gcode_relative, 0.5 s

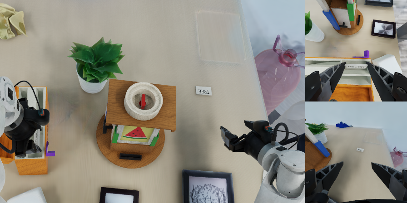R 452 -300 139, 77 23 -59, 26 -96 -3, 80. L 419 269 162, 0 -35 -94, -100 -1 0, 55. Camera 11 193 1170, 45 -21 -87, -9 -98 19

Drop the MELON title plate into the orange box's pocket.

T2 G91 G1 X-0.1 Y-0.2 Z-9.1 A0.0 B0.0 C0.0 S14.0
